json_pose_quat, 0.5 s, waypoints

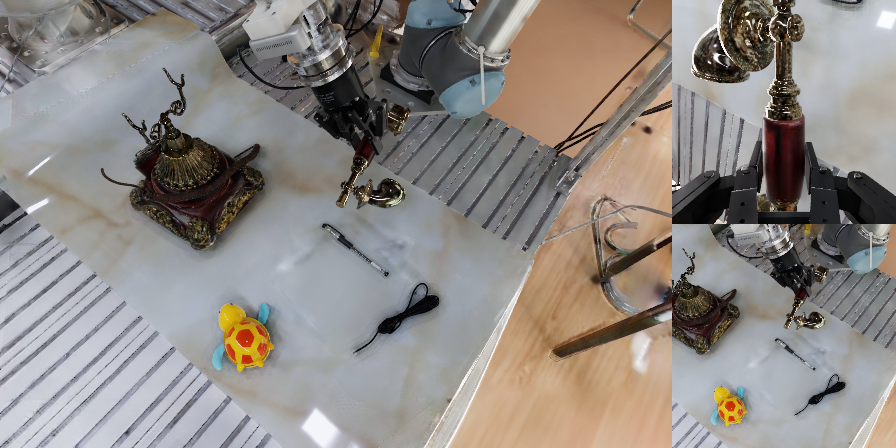R 318 69 103, -14 47 -87, 24 -84 -49, 34. Camera 732 300 656, -40 -28 -87, -62 78 3
{"arm": {"position": [0.318, 0.069, 0.103], "rotation": [0.249, -0.958, -0.134, 0.040], "gripper": 0.034}}

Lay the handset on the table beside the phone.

{"arm": {"position": [0.297, 0.085, 0.041], "rotation": [0.331, -0.934, -0.129, 0.047], "gripper": 0.000}}
